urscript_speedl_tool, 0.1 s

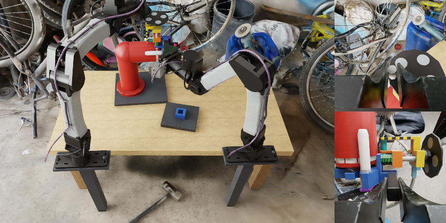R -6 696 963, -67 -9 74, 4 -100 -8, 19. L -78 573 1054, 60 11 80, 80 5 -60, 14. Camera 1402, 0 75 66, 100 0 0

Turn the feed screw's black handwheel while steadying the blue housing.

speedl(in_tool([0.000, 0.000, 0.000, 0.05, 0.00, -0.04]), a=5) # right
rq_move(255) # right
speedl(in_tool([-0.002, 0.015, 0.024, -0.37, -0.02, 0.05]), a=5) # left
rq_move(255) # left
